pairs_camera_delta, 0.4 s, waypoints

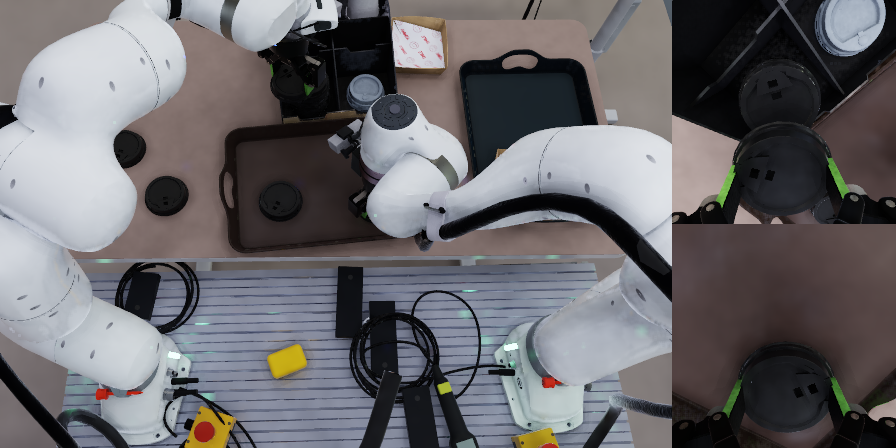R 84 -47 1151, 0 37 93, 75 -62 25, 75. L -87 -286 1113, -1 37 93, 84 51 -20, 75. Camera 1066, 1 -37 -93

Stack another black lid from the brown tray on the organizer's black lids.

R: position x=+0 y=+0 z=+0 grip=-8 | L: position x=+15 y=-19 z=+13 rotation rx=+0.0 ry=+0.1 rz=+0.0 grip=-10
